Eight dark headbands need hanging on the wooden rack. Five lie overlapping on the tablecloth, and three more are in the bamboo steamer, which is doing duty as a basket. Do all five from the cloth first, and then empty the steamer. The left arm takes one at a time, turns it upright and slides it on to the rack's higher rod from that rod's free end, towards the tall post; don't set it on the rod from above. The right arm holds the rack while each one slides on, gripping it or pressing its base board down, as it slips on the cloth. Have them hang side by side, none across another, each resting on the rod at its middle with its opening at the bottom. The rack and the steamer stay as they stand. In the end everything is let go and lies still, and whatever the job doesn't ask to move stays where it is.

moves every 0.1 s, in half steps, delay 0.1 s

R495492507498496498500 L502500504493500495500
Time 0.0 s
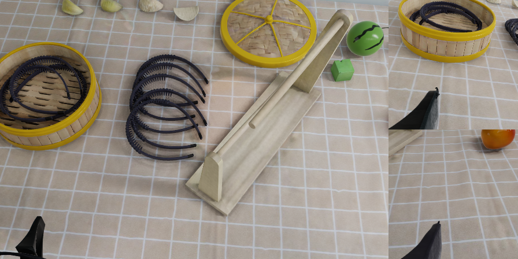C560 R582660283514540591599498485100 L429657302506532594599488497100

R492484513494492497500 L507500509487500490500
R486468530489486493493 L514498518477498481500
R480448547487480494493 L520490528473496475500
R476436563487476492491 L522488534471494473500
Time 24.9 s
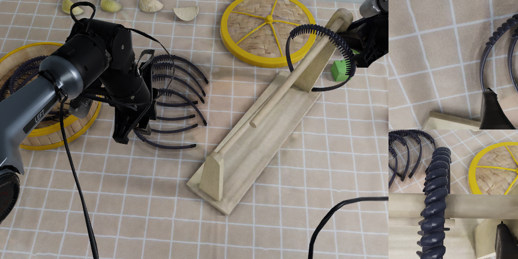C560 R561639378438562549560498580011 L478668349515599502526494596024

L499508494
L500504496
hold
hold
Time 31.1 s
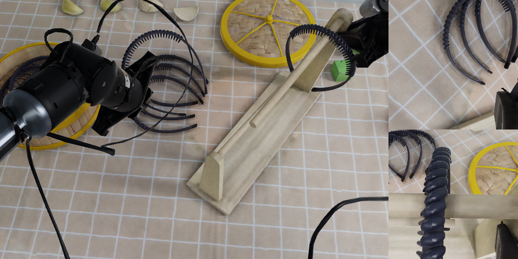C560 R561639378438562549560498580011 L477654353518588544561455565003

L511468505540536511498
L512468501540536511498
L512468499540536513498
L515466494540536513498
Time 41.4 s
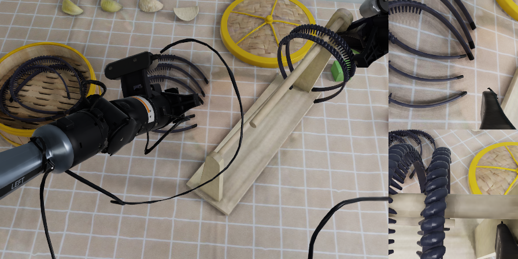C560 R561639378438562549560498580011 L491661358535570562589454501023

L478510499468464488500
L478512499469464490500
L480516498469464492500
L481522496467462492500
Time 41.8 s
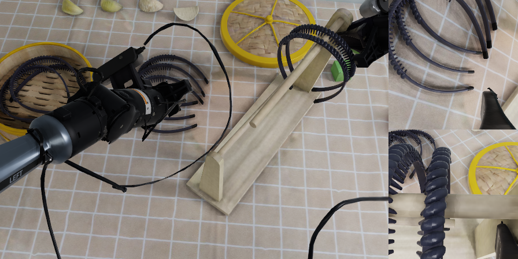C560 R561639378438562549560498580011 L487661357528577557583451526023

L481524496467462492500
L483522496465462492500
L483522496465460494500
L485520496465460494500
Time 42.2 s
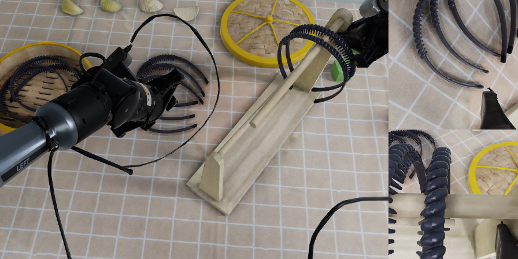C560 R561639378438562549560498580011 L485663357521585548572453551023

L485522494467460494500
L485522494467460494500
L487522494467460496500
L487520494465460496500
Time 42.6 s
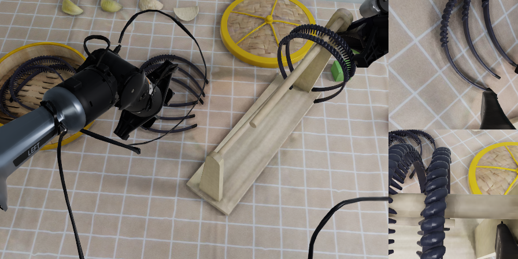C560 R561639378438562549560498580011 L483665357514592538556461573023

L487520494465460496500
L487520492466460498500
L489520491468460498500
L489520489468462498500
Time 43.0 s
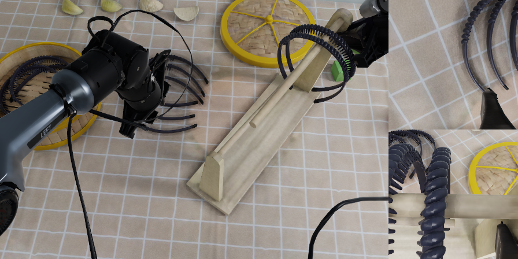C560 R561639378438562549560498580011 L481666356510596525537473589023

L491518491472466499500
L493516491476472499500
L495514491480478500500
L495514491484484500500
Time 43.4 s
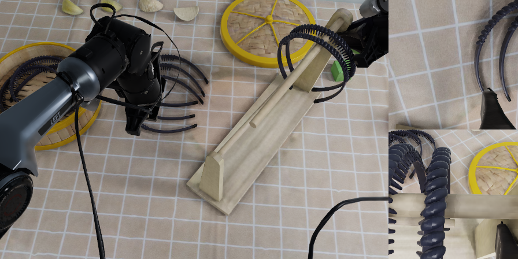C560 R561639378438562549560498580011 L480668356507599515519484597023

L497512492488490501500
L497510494492496501500
L499508494494498503500
L499508494
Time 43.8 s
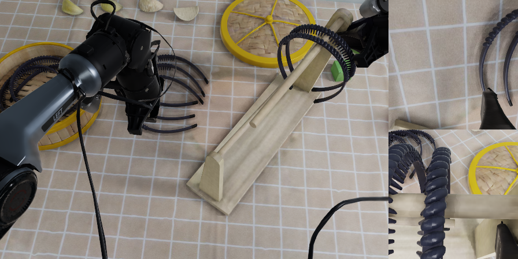C560 R561639378438562549560498580011 L480668356507599511514488598023

L499508494
L499508494
L500504496
hold
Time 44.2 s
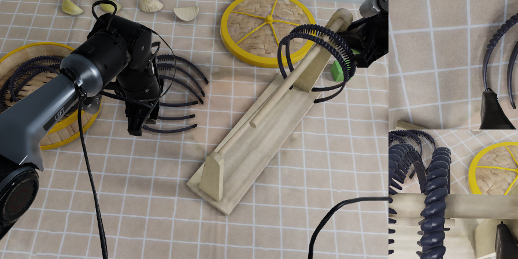C560 R561639378438562549560498580011 L480669356506599509514490599023

hold
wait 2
L502530504
L507558505498500502500
L507576507
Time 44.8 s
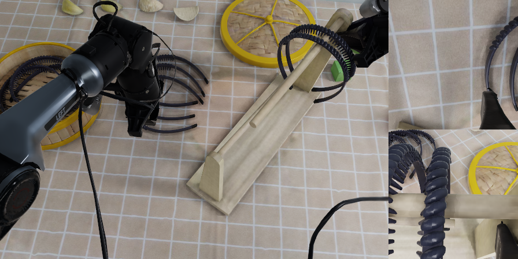C560 R561639378438562549560498580011 L480671355506599508513491599023

L507582507
L507566505
L507552505
L506536503
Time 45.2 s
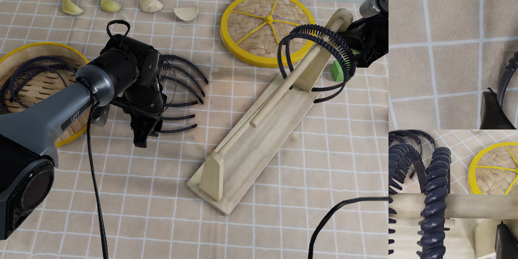C560 R561639378438562549560498580011 L480683356504600507513493599023

L506528501
L504522500
L504518500
L504514498
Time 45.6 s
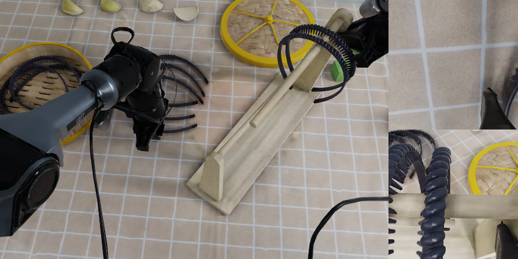C560 R561639378438562549560498580011 L481686357505600507513492599023

L502512498
L502510498
L502510498
L502510498500500500477
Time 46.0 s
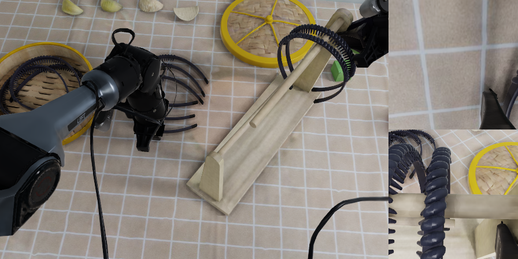C560 R561639378438562549560498580011 L481687357505600508513492599023

L502510498500500500477
L501508496500500500491
L502506498
L502506498
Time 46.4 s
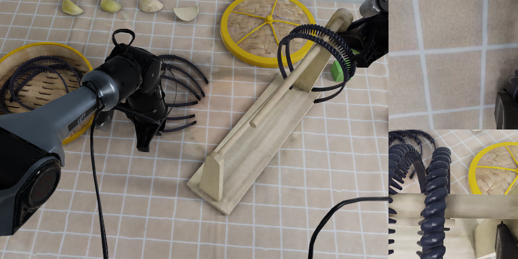C560 R561639378438562549560498580011 L481687357505600508512492599003

L502506498
L502492498
L502478498
L501464496
L502448498
L500422496
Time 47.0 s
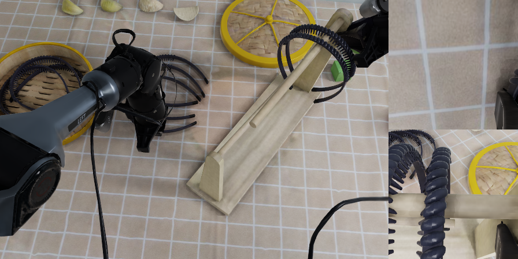C560 R561639378438562549560498580011 L481686357504600507513492599002

L497402494
L495400491
L495406489
L493424489
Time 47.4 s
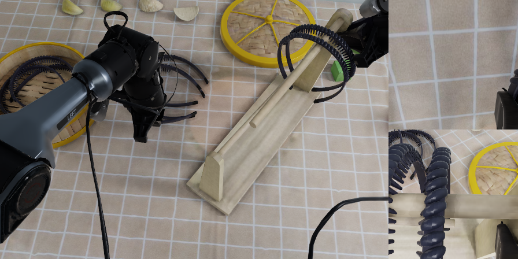C560 R561639378438562549560498580011 L481675356505600507513492599002

L493438491
L495456495
L498468498
L498476500
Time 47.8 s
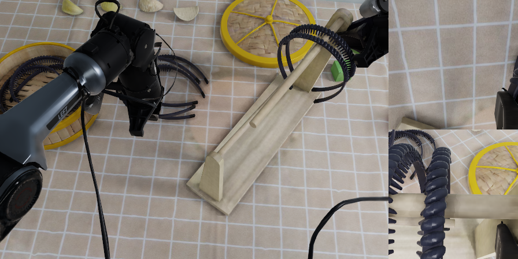C560 R561639378438562549560498580011 L480668354505600507513493599002

L498476500
L498478500
L498478502
L498480502
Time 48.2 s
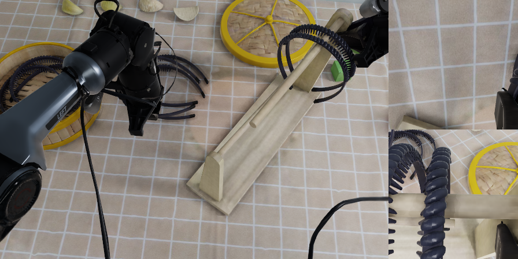C560 R561639378438562549560498580011 L480667354505600507513493599002

L498488502
L498494500
hold
hold
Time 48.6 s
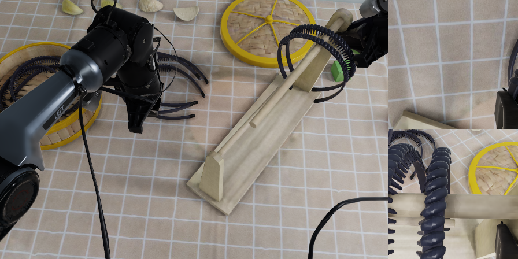C560 R561639378438562549560498580011 L480665354505600508513492599002

hold
L504496501506510499499
L508490503512520499499
L513486504520532498499
L517486506526540497499
L519486506530542496499
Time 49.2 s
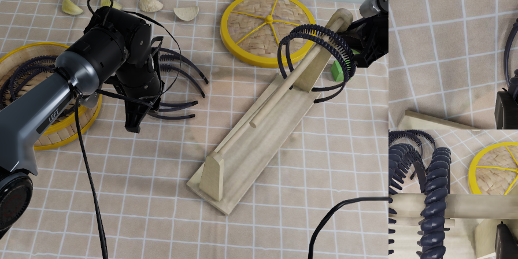C560 R561639378438562549560498580011 L481663354508599513522486596002

L519484508530544496499
L519482508532542498499
L519482506532542498499
L521480504532542498499
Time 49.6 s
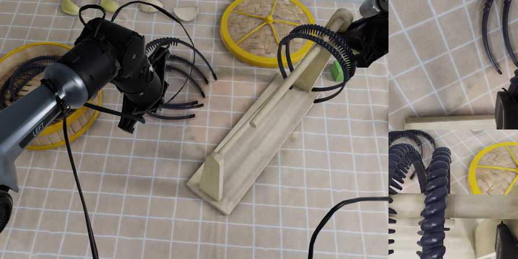C560 R561639378438562549560498580011 L483660355514595526542470586002

L519478504534542500499
L520476502534540502499
L520476500536540502499
L518474498536538502499
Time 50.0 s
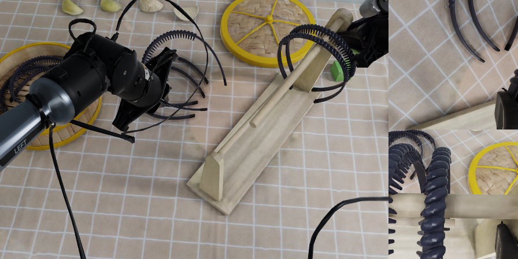C560 R561639378438562549560498580011 L485656355522590538559456568002

L516472498537538504499
L516470496539536505499
L515468494539536505499
L513468494539534505499
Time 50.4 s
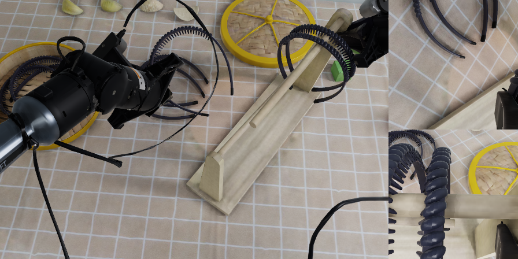C560 R561639378438562549560498580011 L487651355529582550571447545002

L511466495541534507499
L509466491541532507499
L509464489543532509499
L506464485543530509499
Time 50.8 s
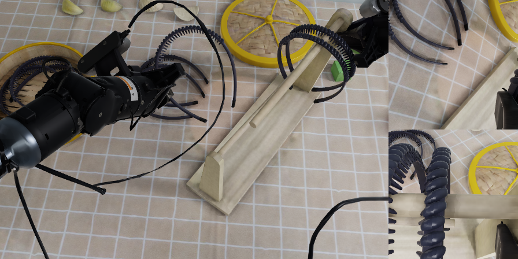C560 R561639378438562549560498580011 L487646353536571560580443520002

L506464485544530511499
L504464483544528511499
L502464482544526513499
L501466478546524513499
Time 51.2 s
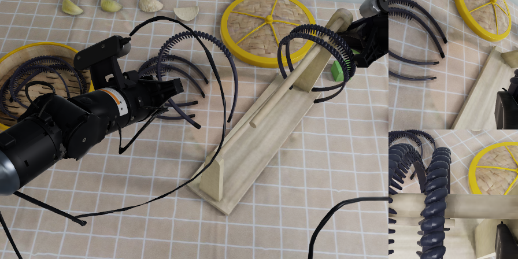C560 R561639378438562549560498580011 L487640350543559568584446494002

L501468474546524513499
L503470471546526513499
L506470469546526514499
L510472467546526514499
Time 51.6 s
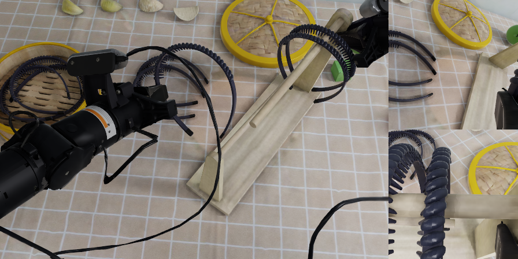C560 R561639378438562549560498580011 L487636347547548574585455474002

L513474462546524514499
L519478461546522513499
L524480463546520511499
L531486476539514507499
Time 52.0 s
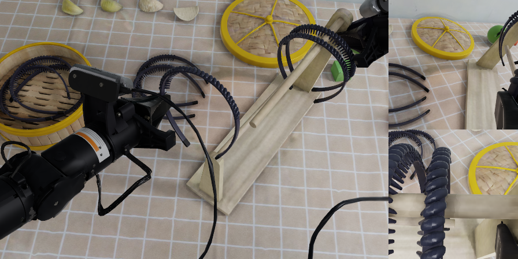C560 R561639378438562549560498580011 L489632340556532576583474450002

L539490487533510506499
L541502507527504505499
L541516523519498504499
L536532532512496503499
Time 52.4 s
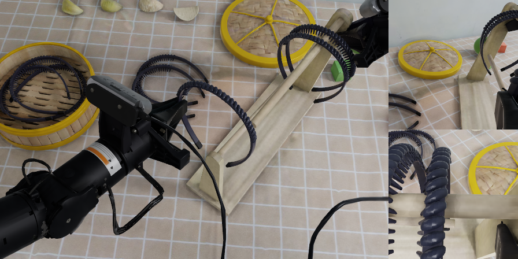C560 R561639378438562549560498580011 L495630337561522577579486441002

L533536536510496501499
L531538539510496499499
L533538536510498499499
L540532531510498499499
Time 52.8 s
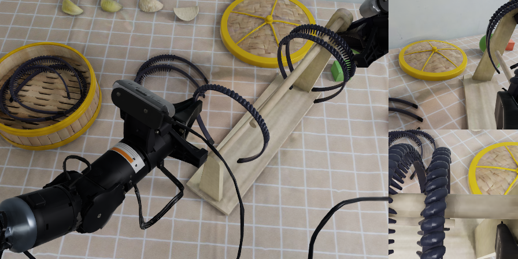C560 R561639378438562549560498580011 L500638343559520578581491442002

L550526528508500499499
L554518528
L554514532504500501499
L553514538
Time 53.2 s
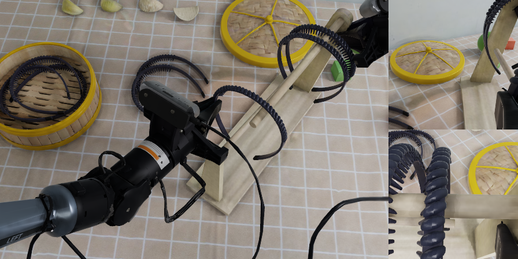C560 R561639378438562549560498580011 L508643347560519578580493440002

L552518544500498504499
L551518554
L550516562498496500499
L548512567
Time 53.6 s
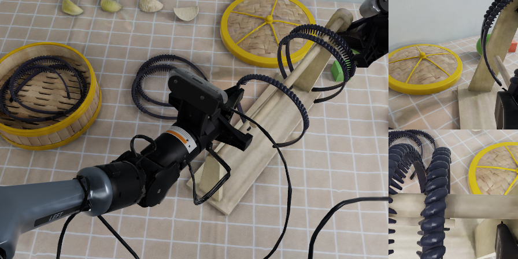C560 R561639378438562549560498580011 L518645355560519578580495440002

L542510565501496496499
L529508553
L523508543
L521508538500496498499
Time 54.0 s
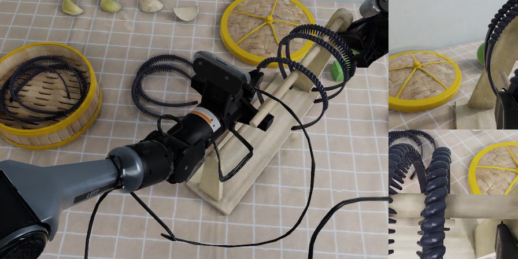C560 R561639378438562549560498580011 L525646363560518578580494440002

L520508532
L516508528498496498499
L511508525
L504508520
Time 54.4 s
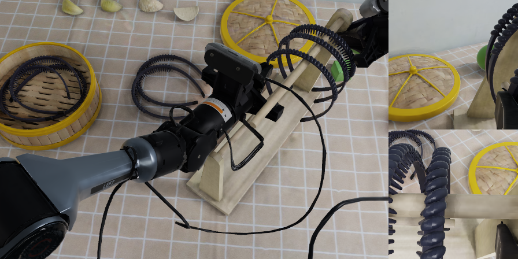C560 R561639378438562549560498580011 L530646367560518578580493440002

L504508518500496496499
L504510518
L506508519
L506508519498498496499
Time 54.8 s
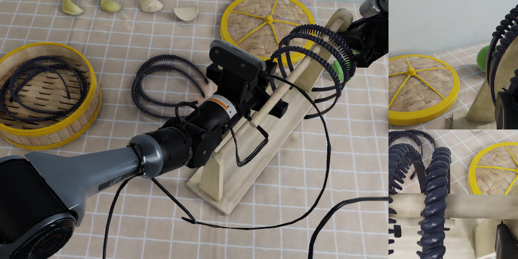C560 R561639378438562549560498580011 L532647369560518578580493440002

L502508516
L497508512
L497506508
L497506506
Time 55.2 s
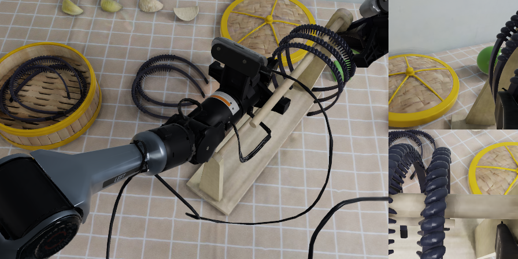C560 R561639378438562549560498580011 L533647371560518578580490441002

L497506506
L497504506
L497504504
L498504502
L498504502
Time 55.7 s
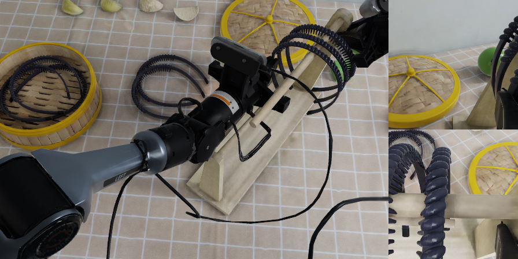C560 R561639378438562549560498580011 L532647371559518578580490441002

L498504500
L498504500
hold
L500504500
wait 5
L500502500500500500523
L500504500500500500523
L500500498500500500515
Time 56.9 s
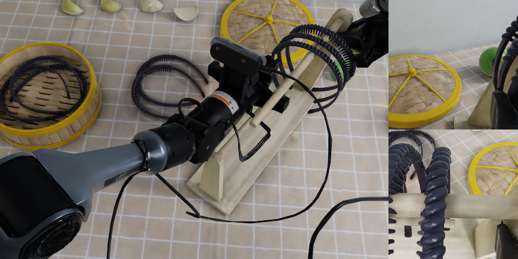C560 R561639378438562549560498580011 L532648371559518579581490442009

L500494498
L502490498
L502490498
L502492498
L497492494500504504500
L495492491501510510500
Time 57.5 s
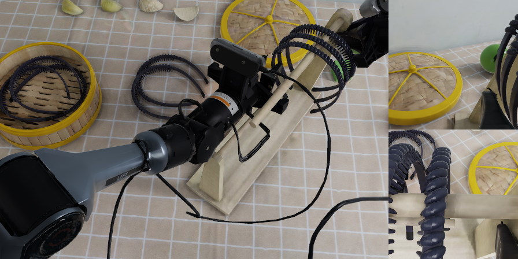C560 R561639378438562549560498580011 L532649372559518579581490442024

L490496481503518522500
L485500478502524530500
L474504471502524536500
L466506468503522540500
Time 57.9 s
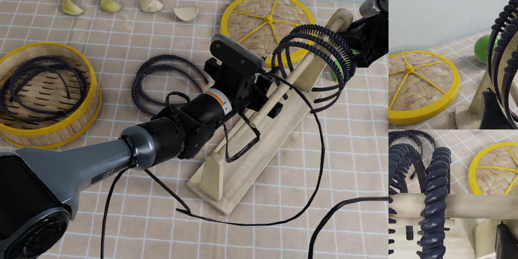C560 R561639378438562549560498580011 L530648369564524573575501434024

L447508462498514534500
L434512458491506527500
L430514458488498520500
L429516464479488509500
